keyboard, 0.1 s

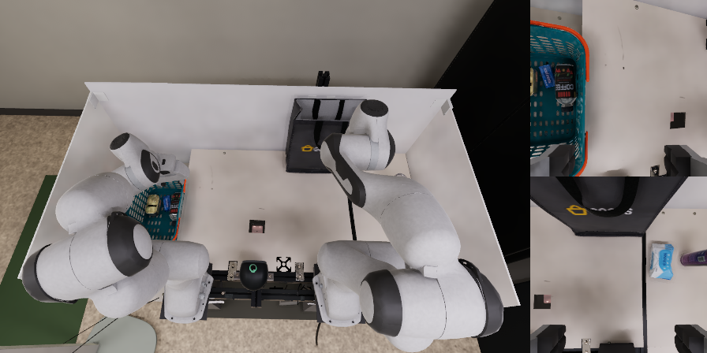R 287 866 521, 2 100 3, 100 -2 -2, 78. L -344 1009 513, 30 96 -1, 96 -30 -1, 64. Camera 1287, 1 88 47, 100 -1 0

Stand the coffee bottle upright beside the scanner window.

L> a15 f25 s4 l3
